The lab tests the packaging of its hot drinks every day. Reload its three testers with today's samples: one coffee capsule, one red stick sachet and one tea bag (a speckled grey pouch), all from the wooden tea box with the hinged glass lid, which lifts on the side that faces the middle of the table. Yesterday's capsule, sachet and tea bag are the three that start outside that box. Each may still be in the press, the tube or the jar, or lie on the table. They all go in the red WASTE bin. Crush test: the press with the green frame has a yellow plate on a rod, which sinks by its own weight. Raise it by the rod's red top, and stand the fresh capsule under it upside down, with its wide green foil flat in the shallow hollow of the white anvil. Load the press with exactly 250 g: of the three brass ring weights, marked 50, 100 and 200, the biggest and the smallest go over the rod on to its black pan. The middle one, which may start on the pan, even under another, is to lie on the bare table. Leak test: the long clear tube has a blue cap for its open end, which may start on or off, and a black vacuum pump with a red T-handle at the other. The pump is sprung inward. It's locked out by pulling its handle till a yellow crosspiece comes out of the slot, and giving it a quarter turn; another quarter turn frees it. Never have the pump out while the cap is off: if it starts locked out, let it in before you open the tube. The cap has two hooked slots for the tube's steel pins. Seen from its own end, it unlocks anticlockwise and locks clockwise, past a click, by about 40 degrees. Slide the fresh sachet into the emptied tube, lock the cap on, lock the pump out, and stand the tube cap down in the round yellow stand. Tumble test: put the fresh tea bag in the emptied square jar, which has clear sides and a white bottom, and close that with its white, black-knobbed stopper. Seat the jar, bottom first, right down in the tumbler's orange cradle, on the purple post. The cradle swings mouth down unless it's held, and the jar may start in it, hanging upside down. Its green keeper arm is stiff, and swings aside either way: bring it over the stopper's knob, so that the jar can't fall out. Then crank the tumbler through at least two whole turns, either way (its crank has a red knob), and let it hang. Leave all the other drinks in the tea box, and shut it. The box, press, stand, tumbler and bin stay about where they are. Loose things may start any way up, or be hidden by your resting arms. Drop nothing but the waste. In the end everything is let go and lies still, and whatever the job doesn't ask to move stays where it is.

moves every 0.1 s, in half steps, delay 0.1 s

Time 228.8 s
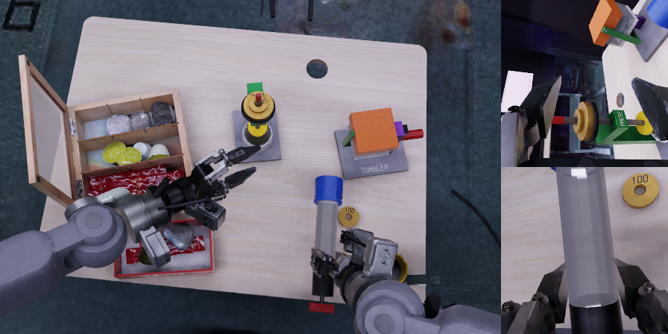C573 R531773292476587543595530493041e628676231 L502736330584522550491596472063e364691249

R536452503503498532490 L549514484521518512500
R513448533502498528490 L543512486521516510500
R498454546508498519490 L531508489515512507500
R494462549505500516490 L523508492510510505500
R478460552503498518490 L525508492515510507500
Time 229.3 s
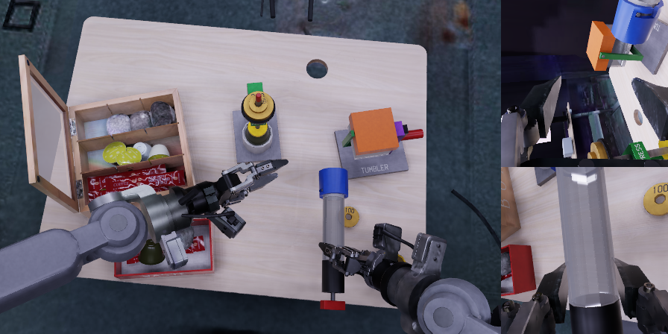C573 R533762294452577543584554497041e633665212 L512738327589522541480598492063e369696254

R473452566506496520490 L529510490515510509500
R482466548505498512490 L519506492508506505500
R486470545505498510490 L512502497506504504500
R477466542503498514490 L510504499506504504500
R480464546503498514490 L510504497504504502500
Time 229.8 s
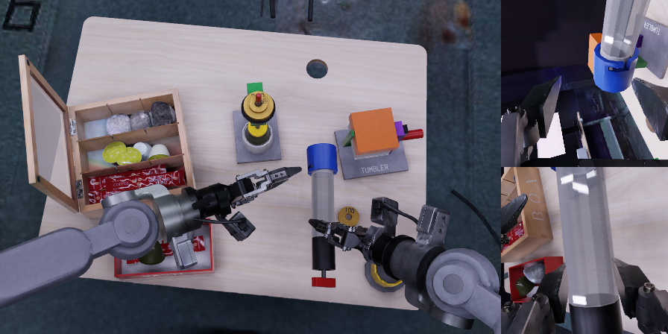C573 R527754304441569542576565501041e632666216 L518740325590522537475597503063e371698257

R485472537503498512490 L506504498502504502500
R489476533505500510490e497516510 L506502498
R494484521e498514504
R491488515500500504490
R491488515500498504490
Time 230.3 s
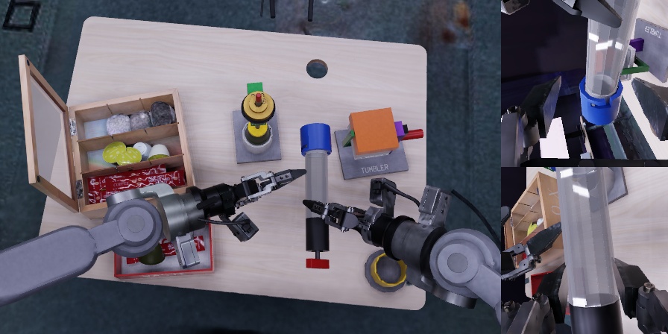C573 R524749310435563543571571502041e632669219 L519740324591523535474596505063e372699258

R493486519502498504490
R493486519502500506490
R493486517
R493486515
R493486517502500504490
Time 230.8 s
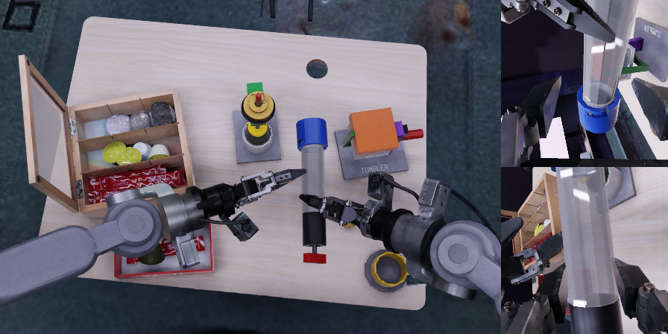C573 R522748313433561542569573503041e632669220 L519740324591523535474596505063e372699258

R493488515
R499492510
R498492506
R498494506
R498494506
R498494506
R498494506
R498494506
R500494506
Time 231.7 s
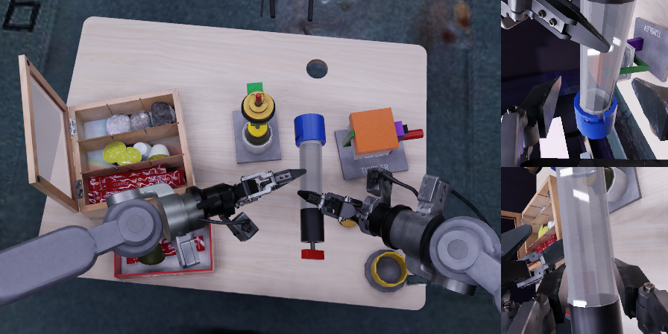C573 R521746314432560542567574503041e631670221 L519740324591523535474596505063e372699258

R500496504
hold
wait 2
L517508509502500500500
L534512517
L527510514
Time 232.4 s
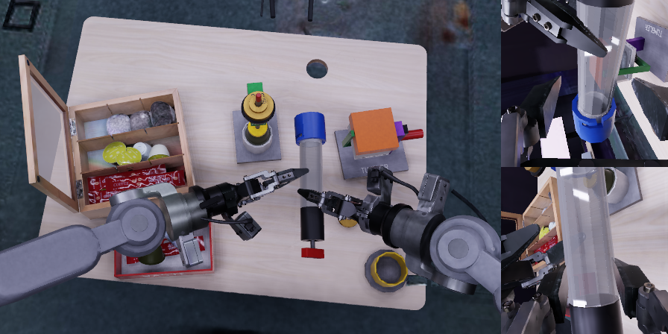C573 R521746315432560542567574503041e631670221 L522741325591523535474596506063e374700259

L519508515
L519510515
L523508510500502498500
L513506509
L511504507
